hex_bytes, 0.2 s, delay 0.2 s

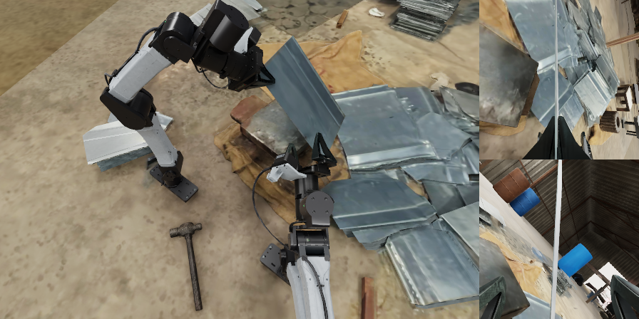R 166 531 415, 2 -30 95, 56 -78 -26, 90. L 74 420 526, 80 55 23, 60 -74 -30, 2. Camera 886, 0 82 57, 100 0 0

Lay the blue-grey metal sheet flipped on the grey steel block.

80080080080080080015E8008027F47FB80980BFFF
